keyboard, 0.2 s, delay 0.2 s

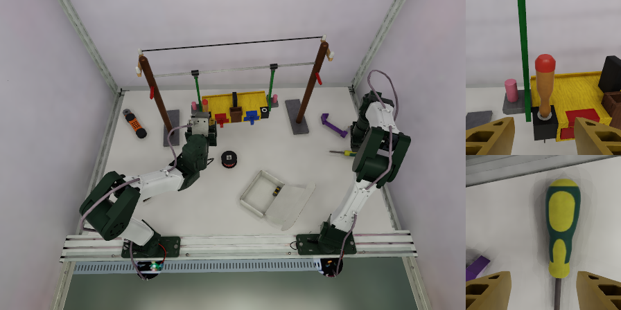R 481 881 551, 16 99 2, -17 4 -98, 45. L -113 735 558, 3 10 99, 100 0 -3, 43. Camera 950, -1 87 50, 100 1 0

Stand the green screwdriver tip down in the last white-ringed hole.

-
